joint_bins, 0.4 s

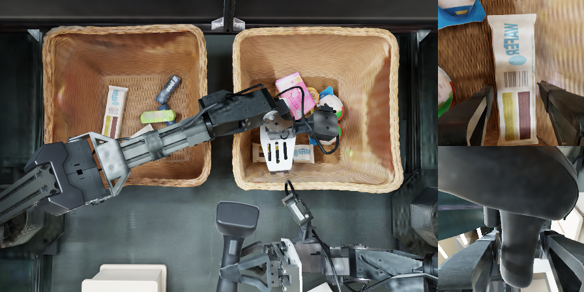R joints 9 -2 47 13 -46 82, -54 8 239, -1 100 -2, 0 -2 -100, 38. L joints 22 51 -41 -26 71 24, 138 -117 48, -32 -32 -89, -94 0 34, 44. Camera 115 20 801, 5 0 -100, 1 -100 0

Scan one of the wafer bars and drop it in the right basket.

128 128 128 128 128 128 0 128 120 126 128 140 131 248
